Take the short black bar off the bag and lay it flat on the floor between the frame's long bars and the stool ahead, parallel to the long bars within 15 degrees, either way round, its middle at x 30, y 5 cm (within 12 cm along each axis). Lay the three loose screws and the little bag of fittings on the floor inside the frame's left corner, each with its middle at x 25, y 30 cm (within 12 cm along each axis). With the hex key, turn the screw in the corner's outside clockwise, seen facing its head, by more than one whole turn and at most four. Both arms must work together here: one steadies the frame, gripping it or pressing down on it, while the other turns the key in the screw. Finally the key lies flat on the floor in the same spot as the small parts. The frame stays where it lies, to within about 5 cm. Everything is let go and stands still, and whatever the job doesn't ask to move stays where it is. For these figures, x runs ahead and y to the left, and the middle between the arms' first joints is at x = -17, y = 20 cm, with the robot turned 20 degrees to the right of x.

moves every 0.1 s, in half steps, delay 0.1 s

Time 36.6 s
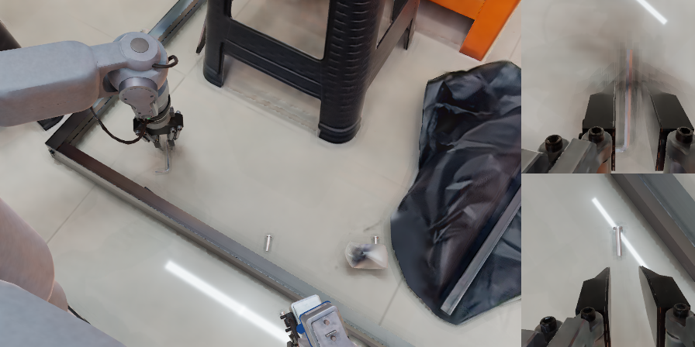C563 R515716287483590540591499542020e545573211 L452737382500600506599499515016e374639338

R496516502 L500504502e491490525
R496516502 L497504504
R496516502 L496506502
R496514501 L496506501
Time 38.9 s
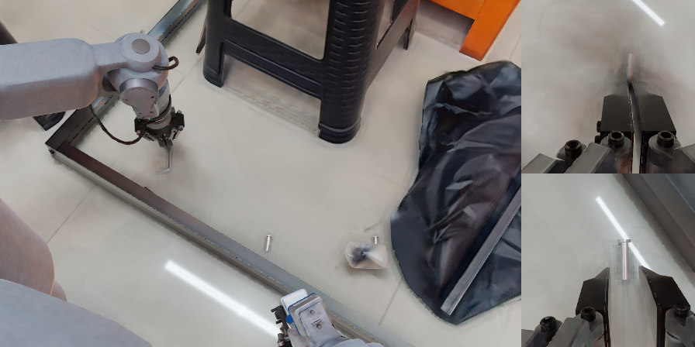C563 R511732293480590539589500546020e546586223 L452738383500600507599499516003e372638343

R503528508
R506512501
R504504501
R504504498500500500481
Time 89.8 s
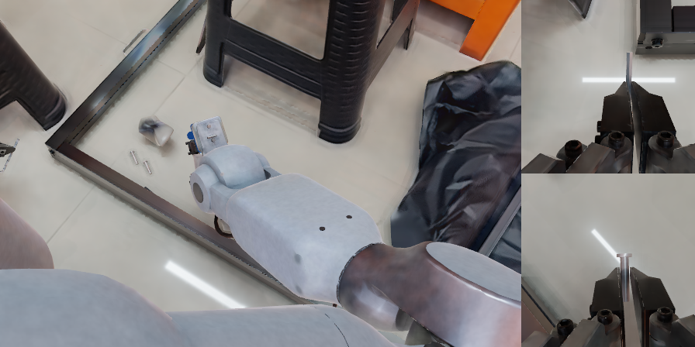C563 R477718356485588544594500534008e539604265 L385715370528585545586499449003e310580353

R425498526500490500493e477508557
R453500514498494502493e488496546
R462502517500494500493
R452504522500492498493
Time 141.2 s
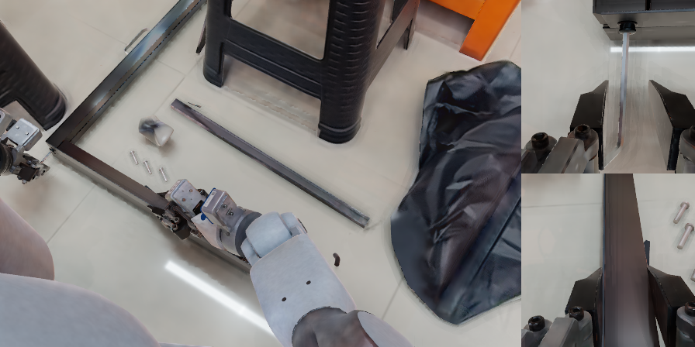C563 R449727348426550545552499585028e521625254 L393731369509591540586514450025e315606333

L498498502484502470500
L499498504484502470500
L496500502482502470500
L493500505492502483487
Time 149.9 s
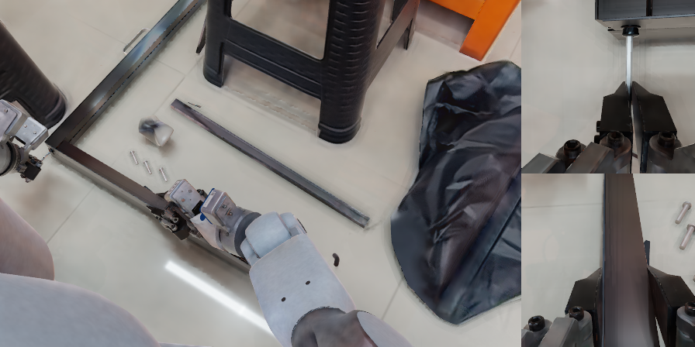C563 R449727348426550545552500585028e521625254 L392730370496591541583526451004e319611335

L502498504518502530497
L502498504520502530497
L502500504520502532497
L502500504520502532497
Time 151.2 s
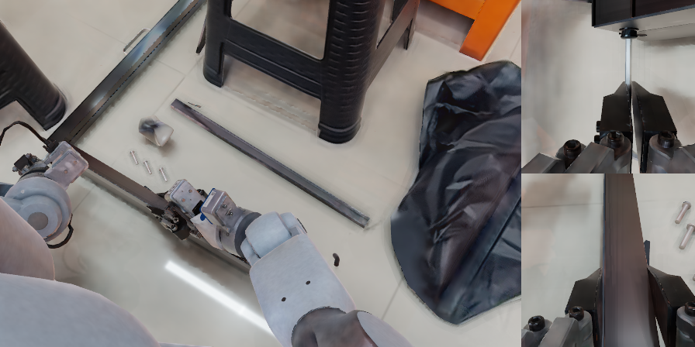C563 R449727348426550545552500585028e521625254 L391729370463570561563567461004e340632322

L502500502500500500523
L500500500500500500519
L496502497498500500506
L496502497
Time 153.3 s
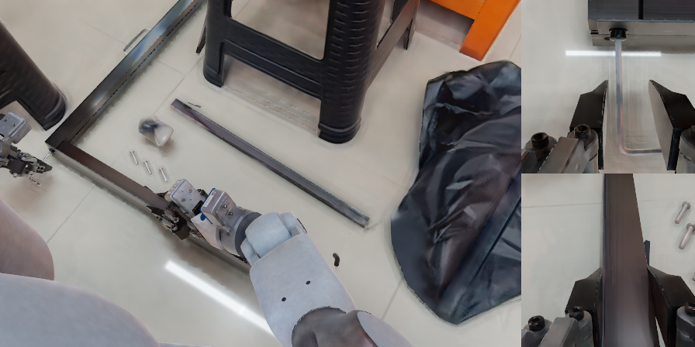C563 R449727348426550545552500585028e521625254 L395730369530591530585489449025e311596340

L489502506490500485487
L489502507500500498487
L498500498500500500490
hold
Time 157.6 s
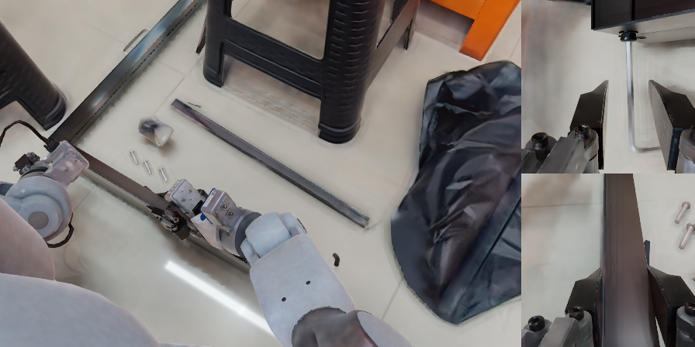C563 R449727348426550545552500585028e521625254 L392729371464570561563567461025e340632323

L500498502485500466500
L501498496485500466500
L501496496485500466500
L499498496484500468500
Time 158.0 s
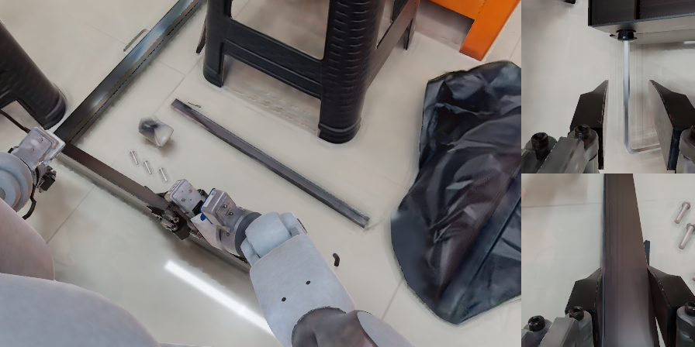C563 R449727348426550545552500585028e521625254 L392730370481582553576546455025e328622328

L500498500484500468500
L500498500486500468500
L498498500486502468500
L496500499484502468500
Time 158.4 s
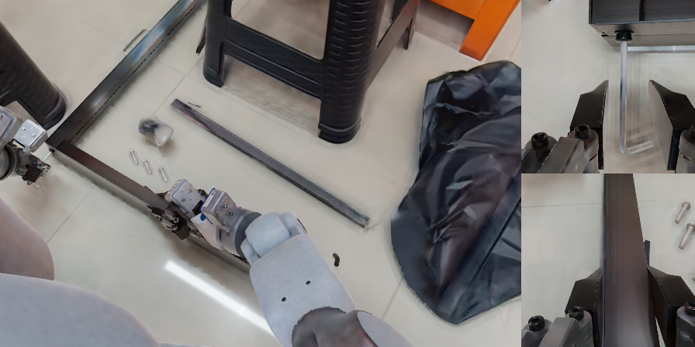C563 R449727348426550545552500585028e521625254 L393730370506591542585517451025e317608335

L494500501484502468500
L494500501484502470500
L490502501484502472500
L492502503482500470500
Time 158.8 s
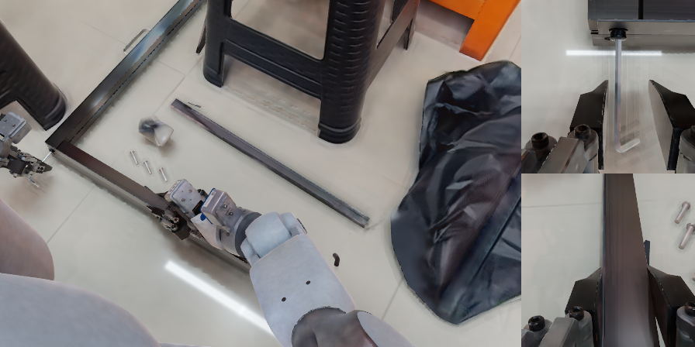C563 R449727348426550545552500585028e521625254 L395730369529591530585490448025e311596341

L489504506490500485487
L485504508500500498487
L498500500500500500490
hold
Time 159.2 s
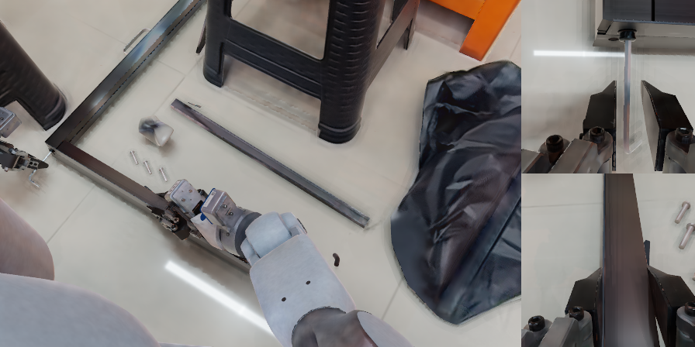C563 R449727348426550545552500585028e521625254 L394730369538589525583478449014e309591343

hold
hold
hold
L500500500500500500488
L500500500500500500488
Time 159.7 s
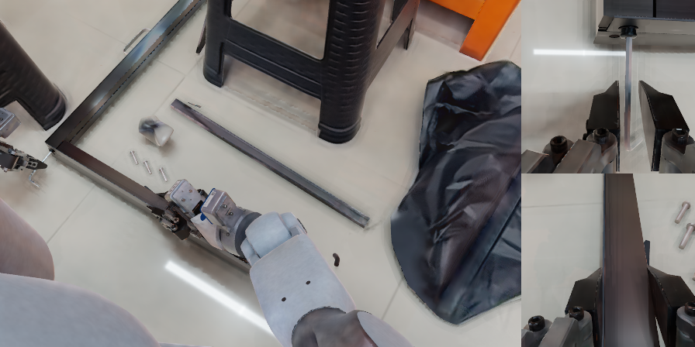C563 R449727348426550545552500585028e521625254 L393730369538589524583478449010e309591343

L500500500500500500494
hold
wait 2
L498500502506498515498
L498498502510498529498
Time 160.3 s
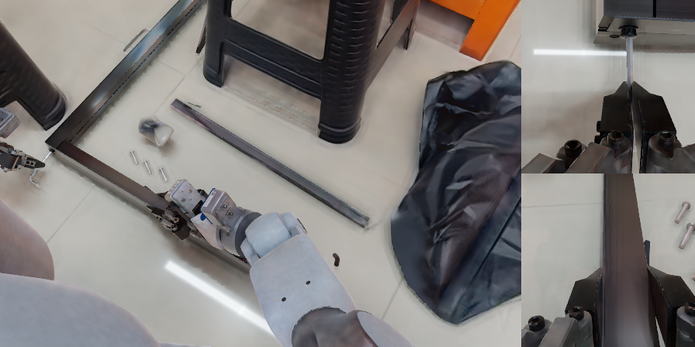C563 R449727348426550545552500585028e521625254 L393730369536590525584480449003e310592343

L500498502513498535498
L500498502515500534498
L500498502513500535498
L500498502513500535498
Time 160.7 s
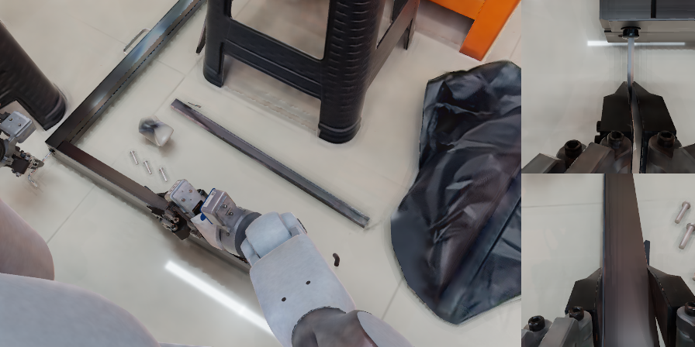C563 R449727348426550545552500585028e521625254 L392730370513593534586506449003e314601339

L502498502516500532498
L502498502518500532498
L502500502518500532498
L502500504520502532498
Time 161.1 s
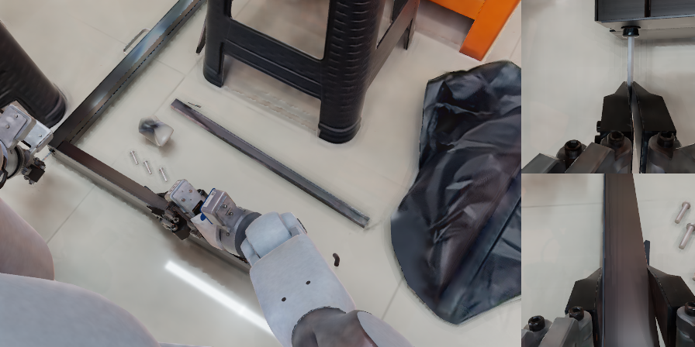C563 R449727348426550545552500585028e521625254 L392730370490589544581533452003e322615333

L502500504520502532498
L501500504520500532498
L501500504520500532498
L501500504518502532498
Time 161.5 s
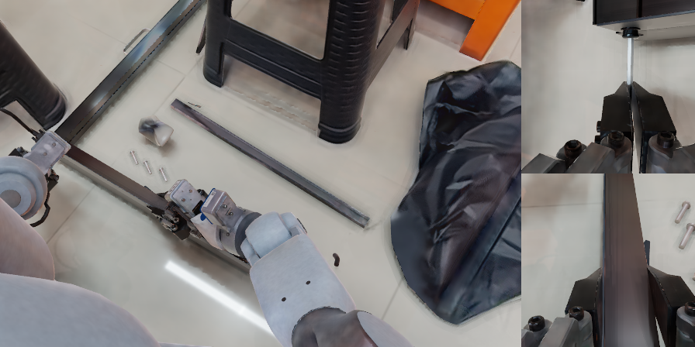C563 R449727348426550545552500585028e521625254 L391729370471578556570557458003e333626327

L501502504510502519498
hold
hold
hold
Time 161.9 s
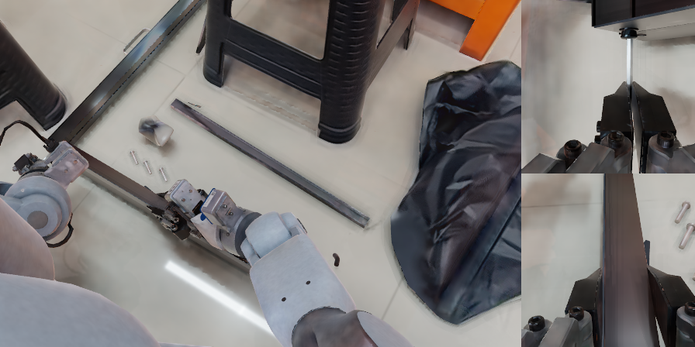C563 R449727348426550545552500585028e521625254 L391729370463570561563567461003e340632322

hold
L502500502500500500523
L502500502500500500523
L502500500500500500519
L499502496500500500506
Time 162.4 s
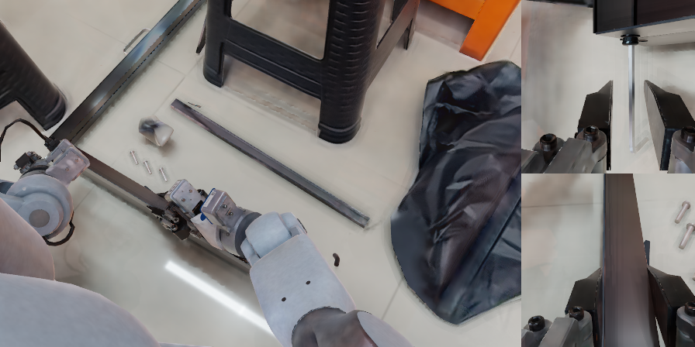C563 R449727348426550545552500585028e521625254 L392729371463570561563567461022e340632323

L499500496
L499500496
L499500496
hold
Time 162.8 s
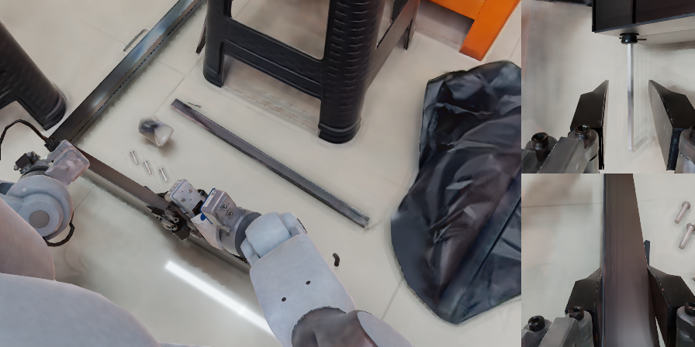C563 R449727348426550545552500585028e521625254 L392729371463570561563567461025e340631323

L500502498494500485500
L500502498486500472500
L496498501486500468500
L502496502485500466500
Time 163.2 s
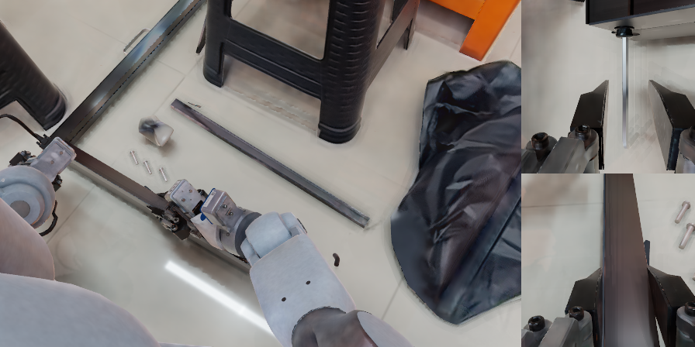C563 R449727348426550545552500585028e521625254 L392730370473578557571555457025e333627325

L500498498483500466500
L498496502485500466500
L500496502486500468500
L498496500486500468500
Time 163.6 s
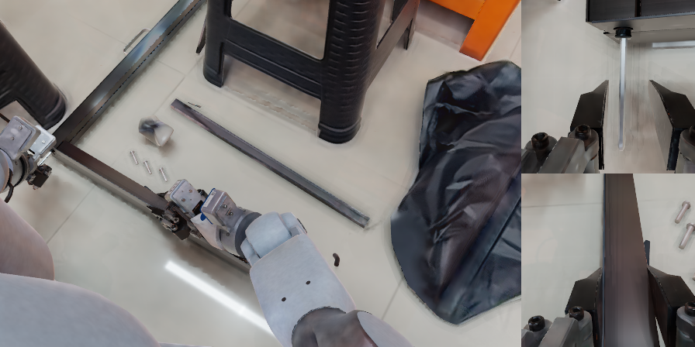C563 R449727348426550545552500585028e521625254 L393731370492587548581533452025e322616331

L498496502486500468500
L496500502486502468500
L497500504486502468500
L491500505484502470500
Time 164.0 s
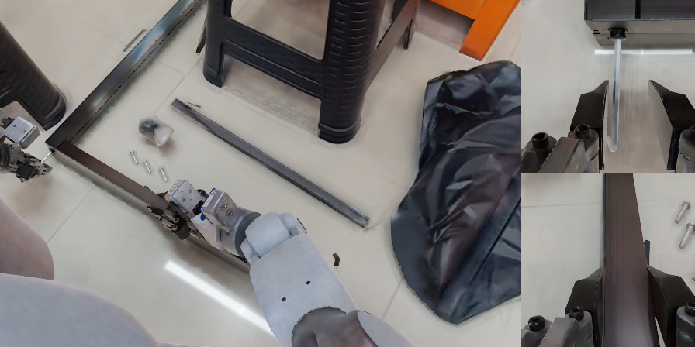C563 R449727348426550545552500585028e521625254 L394730369518591536586503449025e313601338

L491500505482502472500
L491500507482502472500
L491500507492500483487
L487502510500500498487
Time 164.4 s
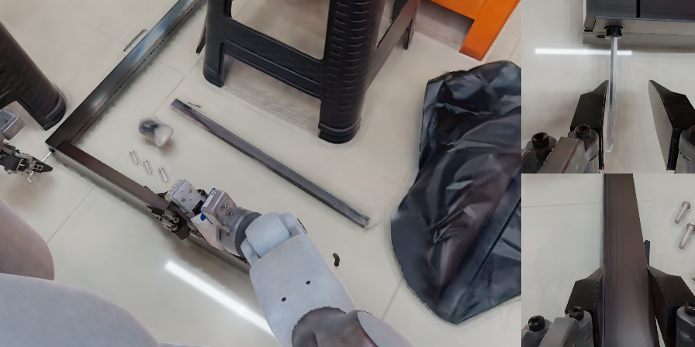C563 R449727348426550545552500585028e521625254 L394730369538589524583479449024e310592342

L498502500500500500491
L501500504
L501500504
hold
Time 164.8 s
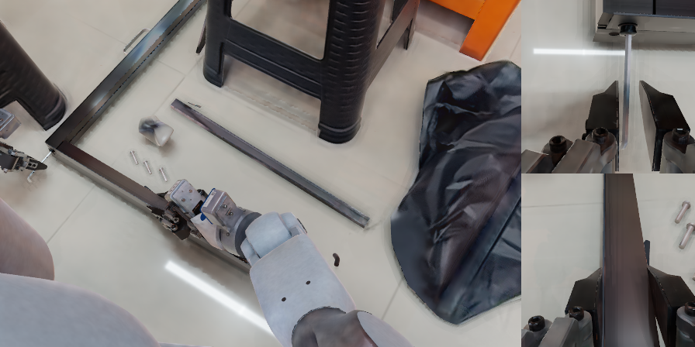C563 R449727348426550545552500585028e521625254 L393731369538589524583478449013e309591343

hold
L501498504500500500487
L500498502500500500487
L500500502500500500493
hold
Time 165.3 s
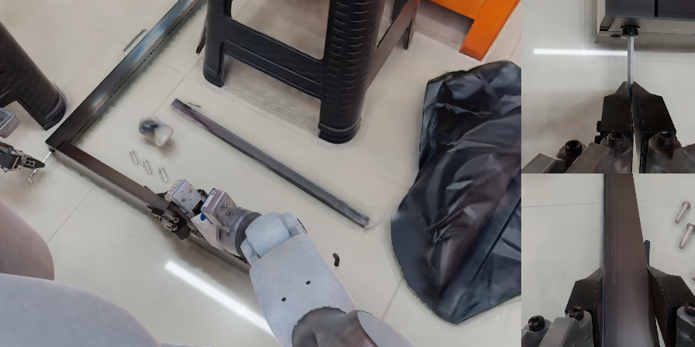C563 R449727348426550545552500585028e521625254 L393730369538589524583478449003e309591343

hold
hold
L500498500506500515498
L498498502512498529498
L500496502513498535498
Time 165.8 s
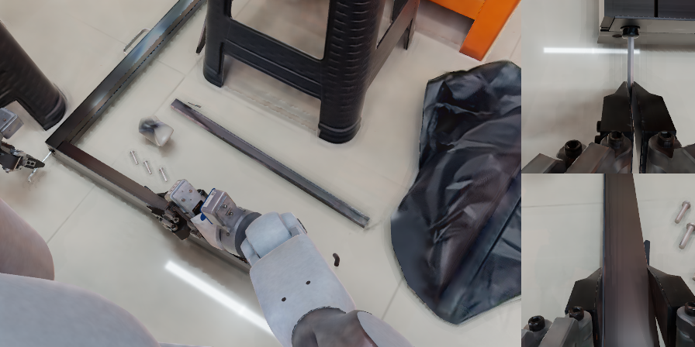C563 R449727348426550545552500585028e521625254 L393730369534590526584483449003e310592342

L500496502513498535498
L500496502513500535498
L500496502515500534498
L502498502517500534498
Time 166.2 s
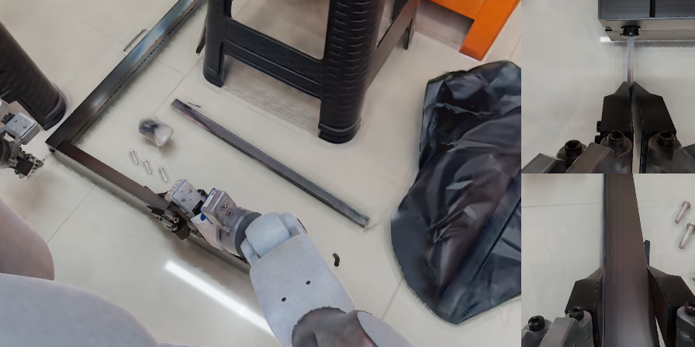C563 R449727348426550545552500585028e521625254 L392730369507593535585513449003e315604338

L502498504518500532498
L502500504520502532498
L501500504520502532498
L501500504520500532498
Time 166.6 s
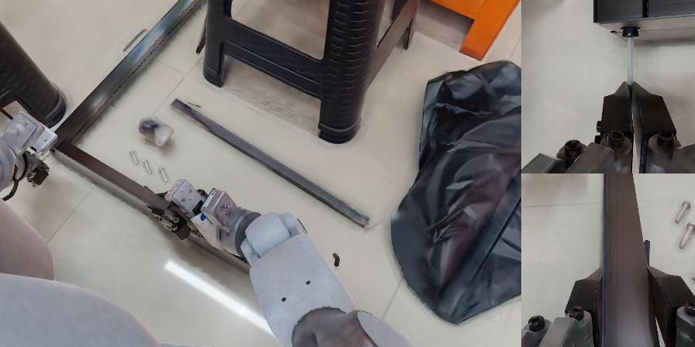C563 R449727348426550545552500585028e521625254 L392730370486587548579539452003e325618331

L501500504518500532498
L501500504518502532498
L501500504520502532498
L502500504512500519498
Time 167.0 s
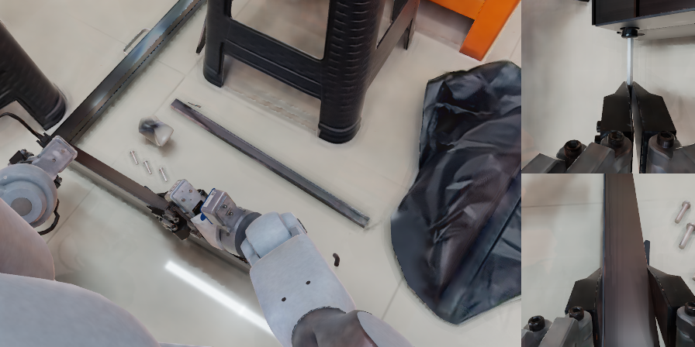C563 R449727348426550545552500585028e521625254 L391729370469576557569559458003e335628326

L502500502505500505498
hold
hold
hold
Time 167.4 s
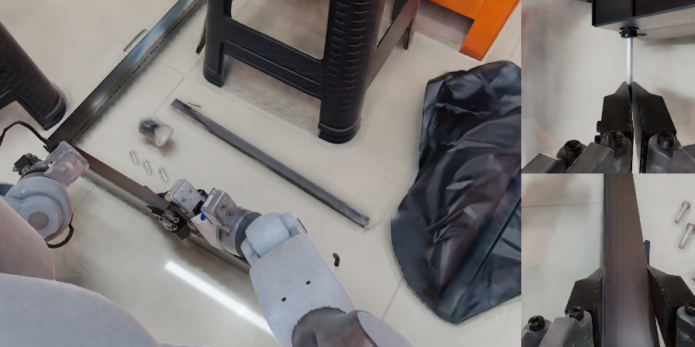C563 R449727348426550545552500585028e521625254 L391729370463570561563567461003e340632322

L502500502500500500523
L502500502500500500523
L500500500500500500519
L498502498498500500506
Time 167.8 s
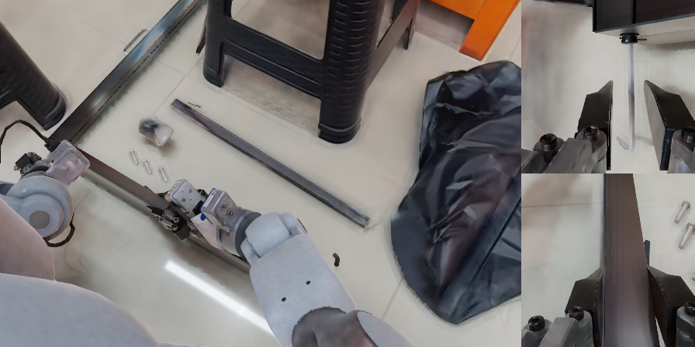C563 R449727348426550545552500585028e521625254 L392729371464570562564567462022e341632322

hold
hold
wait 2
L500500498494500487500
L499502496488500471500
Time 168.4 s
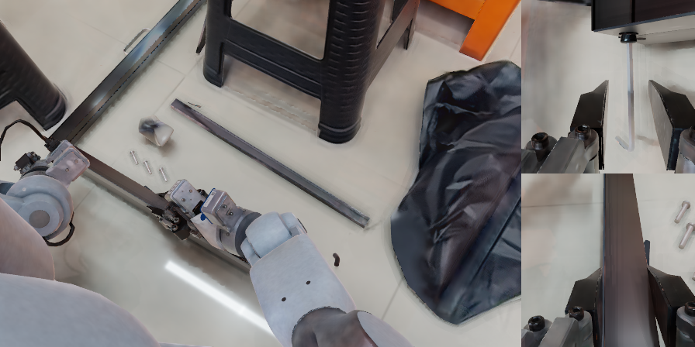C563 R449727348426550545552500585028e521625254 L392730371465572560565565460025e339631323

L498498500485500466500
L502498498483500466500
L502496498485500466500
L500496498485500466500
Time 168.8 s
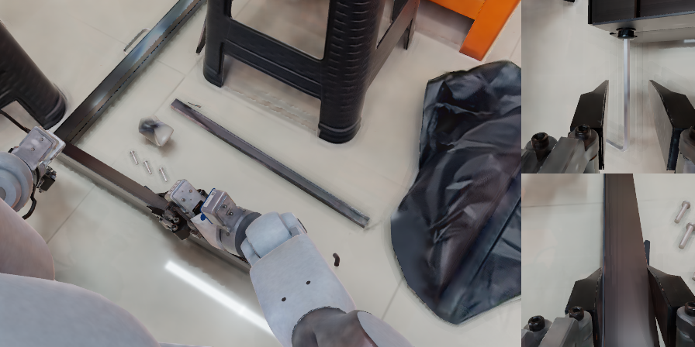C563 R449727348426550545552500585028e521625254 L392731370481583553576546455025e328623328

L500498498484502468500
L500498500486502468500
L498498500486502468500
L496500499484502468500
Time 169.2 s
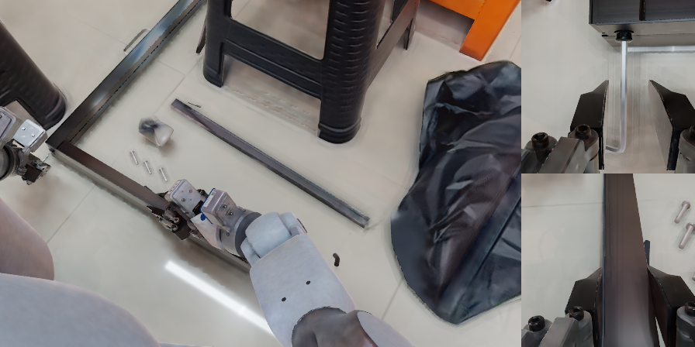C563 R449727348426550545552500585028e521625254 L393730369506591542585517450025e317608335

L496500502484502470500
L494500503484500470500
L492502503484500470500
L488502504482502472500
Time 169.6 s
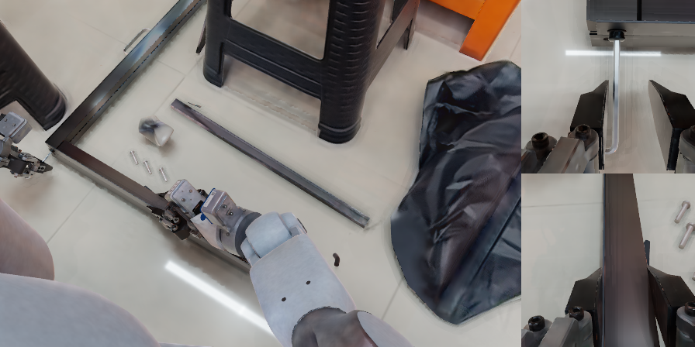C563 R449727348426550545552500585028e521625254 L395730369529591530585489449025e311596340

L488504504490502485487
L489502507500500498487
L498502500500500500491
hold
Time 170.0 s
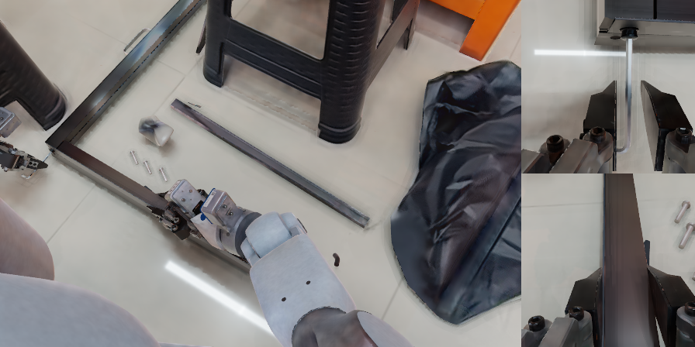C563 R449727348426550545552500585028e521625254 L393730369538589525583479449015e309591343

hold
hold
hold
L500500500500500500487
L502500500500500500487
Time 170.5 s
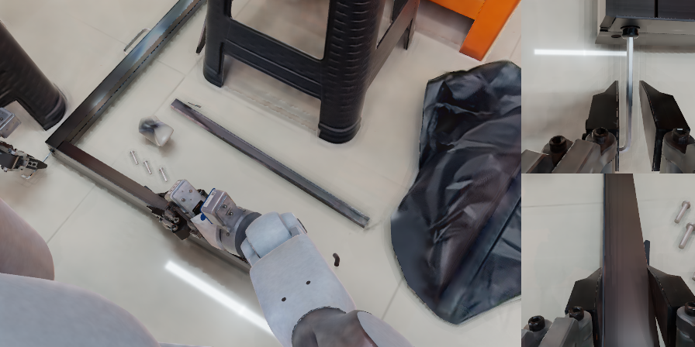C563 R449727348426550545552500585028e521625254 L393730369538589524583479449010e309591343

L502500500500500500493
hold
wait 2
L500498500506500513497
L498498500510498529497
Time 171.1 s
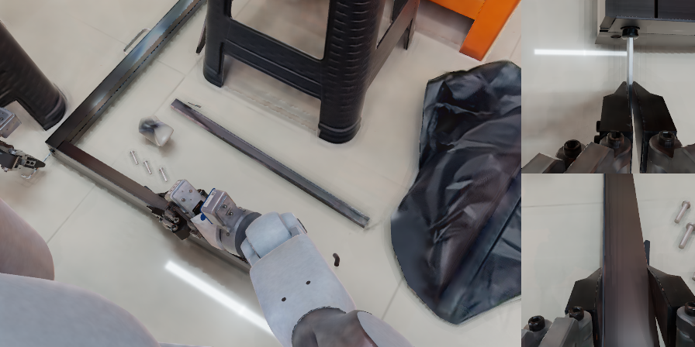C563 R449727348426550545552500585028e521625254 L393730369538589525583479449004e309591342

L500496500513498535497
L500496502513500535497
L500496502513500535497
L500496502515500534497
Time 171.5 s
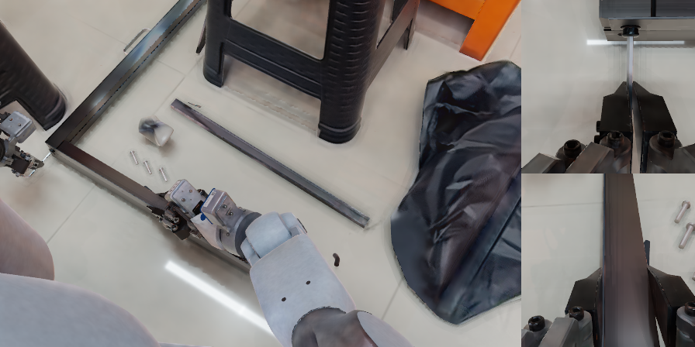C563 R449727348426550545552500585028e521625254 L392730369513593533586506449004e314601339

L500498502516500532497
L502498504518500532497
L501500506520500532497
L501500506520502532498
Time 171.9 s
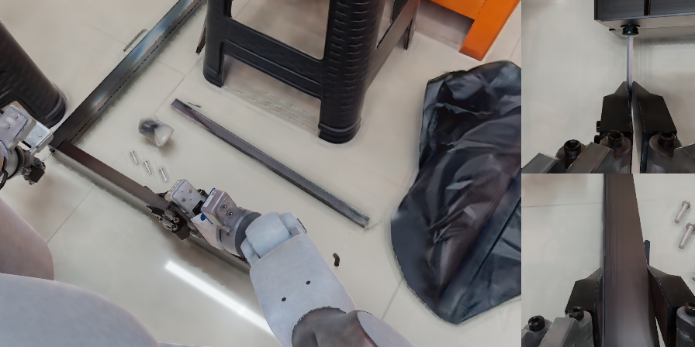C563 R449727348426550545552500585028e521625254 L392730370493590543582529451004e321613334

L501500504520502532498
L501500504520500532498
L501500504518500532498
L501498504518500532498
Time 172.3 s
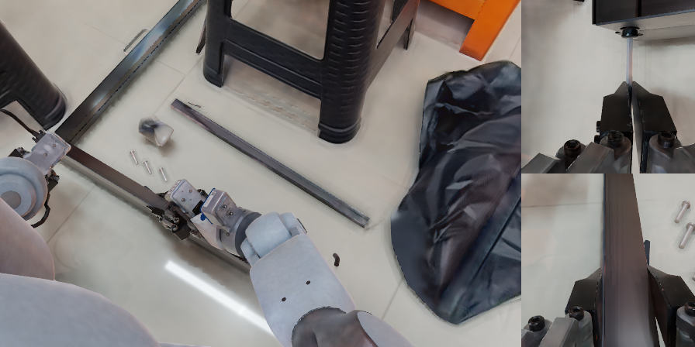C563 R449727348426550545552500585028e521625254 L391730370471578556570557457004e333627326

L501500504512502519498
hold
hold
hold
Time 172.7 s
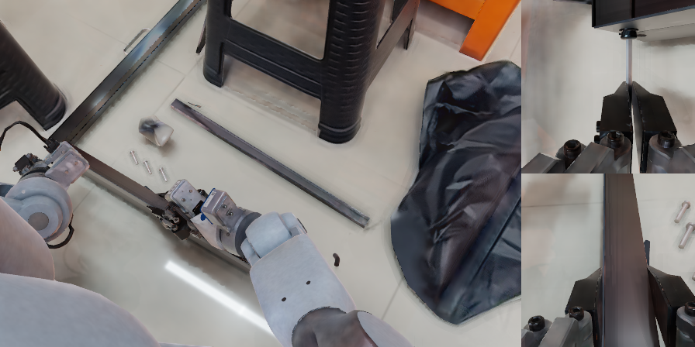C563 R449727348426550545552500585028e521625254 L391729370463570561563567461004e340632322

hold
L500500502500500498523
L500500502500500498523
L498498502500500500519
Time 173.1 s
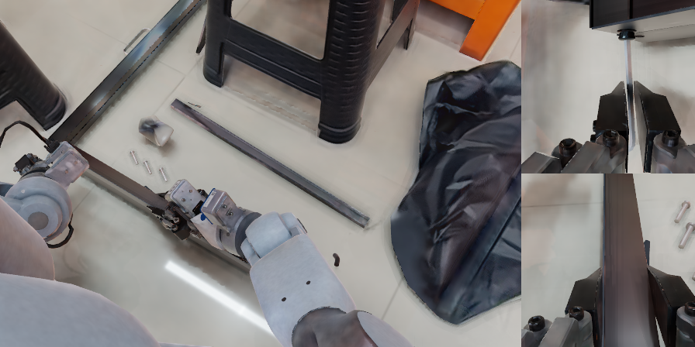C563 R449727348426550545552500585028e521625254 L392730371464570561563567461013e340632322

L498500500500498500506
hold
hold
hold
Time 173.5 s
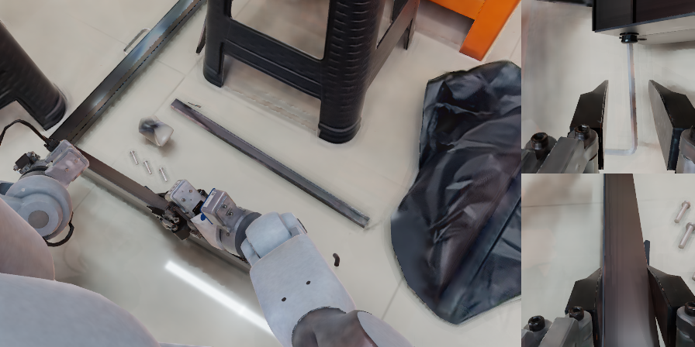C563 R449727348426550545552500585028e521625254 L392729371464570561564567461025e339631322

hold
L500502498494500487500
L501502496486500472500
L498498498484500468500
L502496498485500466500
L502498498485502466500
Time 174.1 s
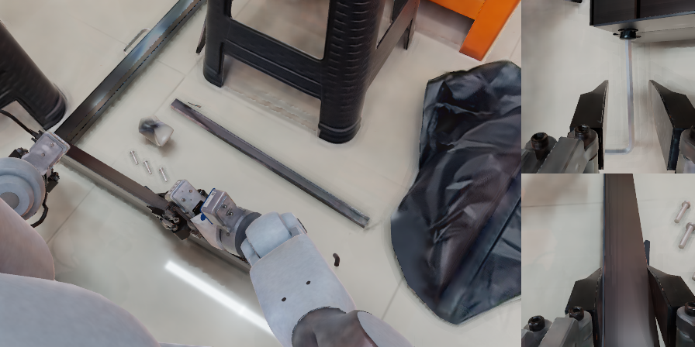C563 R449727348426550545552500585028e521625254 L392730370475580555573553457025e332626326

L499498496483502466500
L499498496483502466500
L500498498486502468500
L498500498486502468500
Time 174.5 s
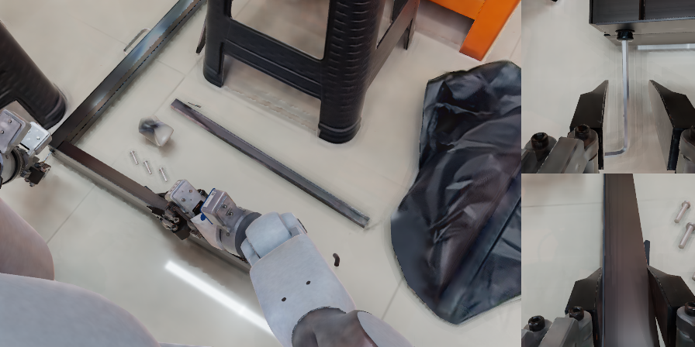C563 R449727348426550545552500585028e521625254 L393730370500590545584524451025e319611333

L498500498484502468500
L494500501484502470500
L494500501484502470500
L492502501482502470500
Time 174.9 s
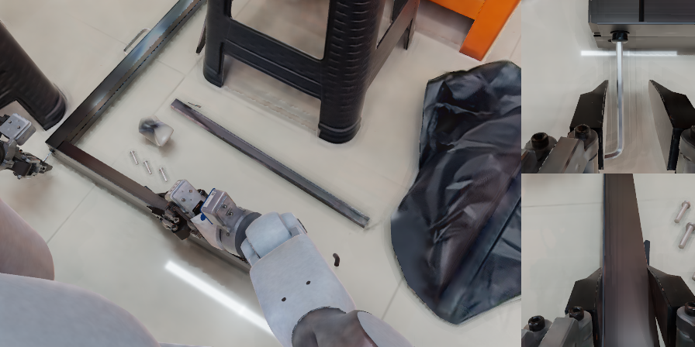C563 R449727348426550545552500585028e521625254 L394730369524591533586496449025e312599339

L490502501482502470500
L488502504490502485487
L486504504498500498487
L500500498500500500490
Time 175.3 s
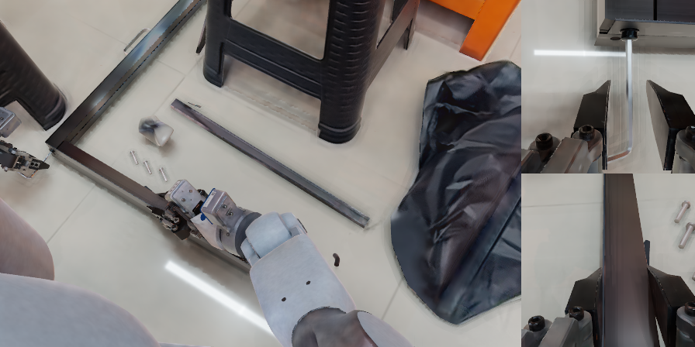C563 R449727348426550545552500585028e521625254 L393730370538589525583478449019e309591342

hold
hold
hold
hold
L500500498500500500488
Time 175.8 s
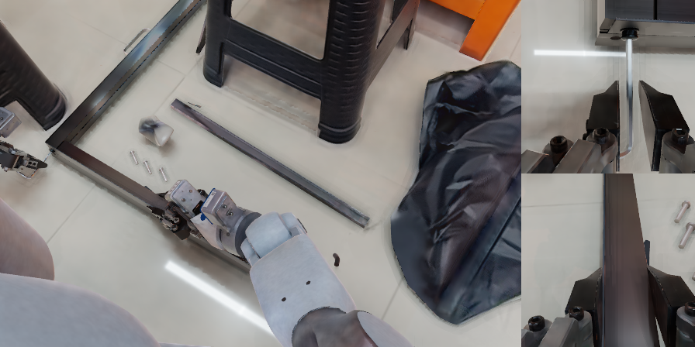C563 R449727348426550545552500585028e521625254 L393730369538589525583478449013e309591342

L500500500500500500488
L500500500500500500494
hold
hold
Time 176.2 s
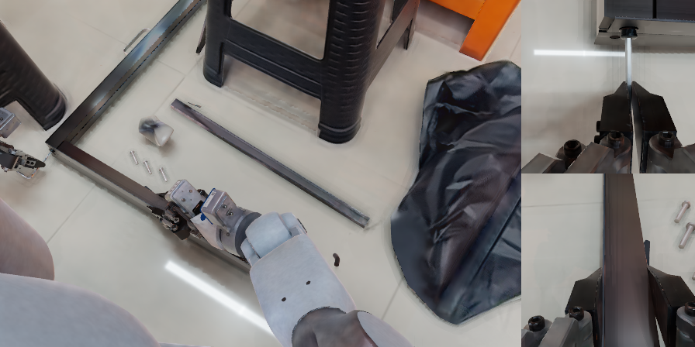C563 R449727348426550545552500585028e521625254 L393730369538589525583478449004e310592342

hold
L498500500504500516498
L498500502510498529498
L500498502513498535498
L500498500513500535498
L500496500513500535498
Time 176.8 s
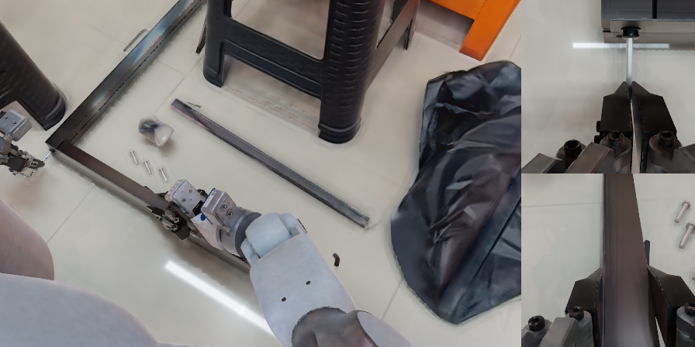C563 R449727348426550545552500585028e521625254 L393730370519593531586499449003e312598340

L500498502513500535498
L502498504516500532498
L503498506520500532498
L503500506520500532498
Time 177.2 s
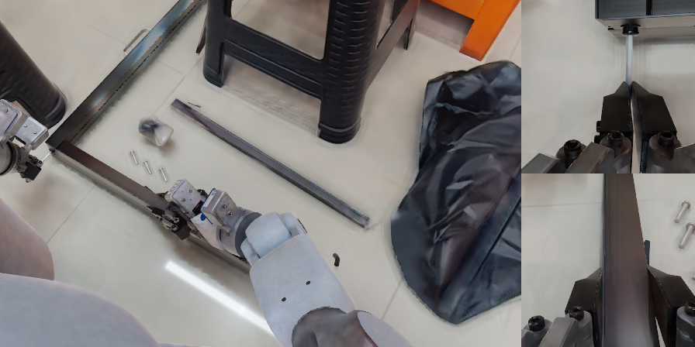C563 R449727348426550545552500585028e521625254 L392730369499592539584523450003e318610335

L503500506518500532498
L501500506518502530498
L501500506520502530498
L501500506520502532498
